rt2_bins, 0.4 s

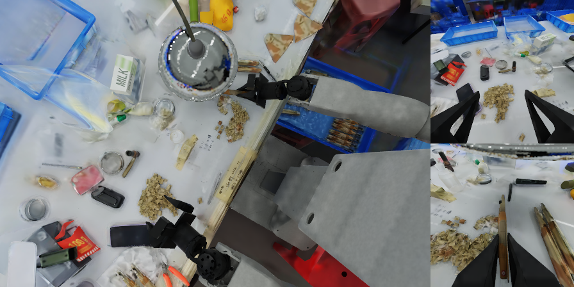R 405 -204 46, 77 30 -56, 36 -93 0, 16. L 431 252 204, 87 -5 -48, -9 -99 -7, 84. Camera 358 54 868, 4 -7 -100, -87 -49 0

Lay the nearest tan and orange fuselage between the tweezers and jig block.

0 100 153 133 128 129 156 230 117 123 113 137 151 110 52
